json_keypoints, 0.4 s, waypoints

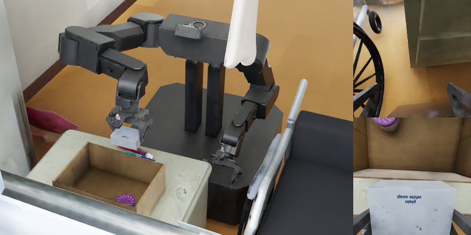R 603 -52 148, 21 0 -98, 1 -100 0, 85. L 348 174 -198, 76 -7 -65, -9 -100 0, 99. Base. Camera 1781 562 1230, -74 -29 -61, -36 93 0
{"right": {"points": [577.5, -51.9, 265.1, 602.8, 0.7, 147.9, 603.7, -104.2, 147.9]}, "left": {"points": [257.1, 182.1, -120.6, 342.9, 114.6, -198.2, 353.9, 233.0, -197.8]}, "base": [0.0, 0.0, 0.000]}

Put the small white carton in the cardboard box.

{"right": {"points": [701.1, -90.3, 261.0, 739.4, -40.9, 147.2, 735.7, -139.7, 146.0]}}
